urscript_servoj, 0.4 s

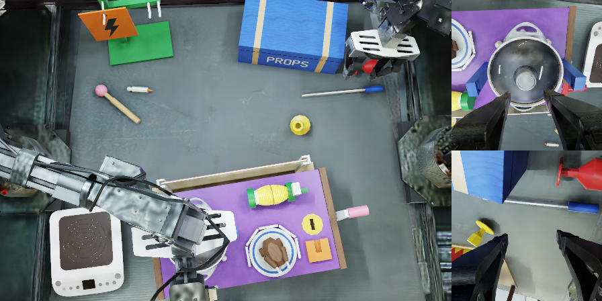R joints -61 -8 42 23 60 14, 182 -280 91, -19 26 -95, 4 -96 -27, 55. L joints -20 11 -13 -6 88 62, -157 74 233, -12 -2 -99, -14 99 0, 39. Camera -163 12 949, 21 1 -98, -2 -100 -1
servoj([-1.0669, -0.1346, 0.7259, 0.3976, 1.0404, 0.2488]) # right
rq_move(31) # right
servoj([-0.3456, 0.1877, -0.2262, -0.1095, 1.5334, 1.0750]) # left
rq_move(97) # left

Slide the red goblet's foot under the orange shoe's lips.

servoj([-1.1664, -0.1611, 0.7780, 0.4345, 0.9986, 0.4695]) # right
rq_move(30) # right
rq_move(94) # left
